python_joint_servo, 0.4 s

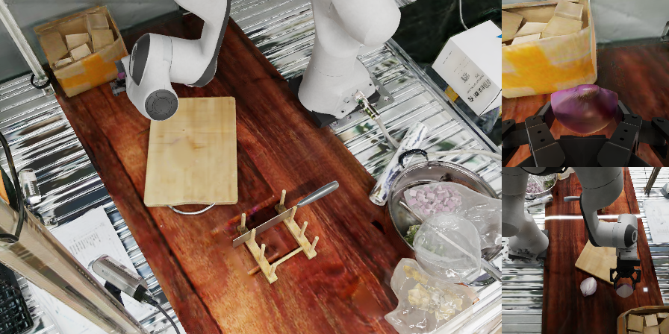R joints 3 25 -17 -133 -82 134 111, 459 -263 94, 0 -82 -58, -100 5 -6, 68. Camera 578 556 1000, -25 -41 -88, -87 49 2
arm.servo_j([0.059, 0.441, -0.301, -2.327, -1.432, 2.331, 1.929])
arm.gripper.move(0.068)

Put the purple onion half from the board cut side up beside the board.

arm.servo_j([0.131, 0.716, -0.309, -2.190, -1.519, 2.148, 2.073])
arm.gripper.move(0.028)
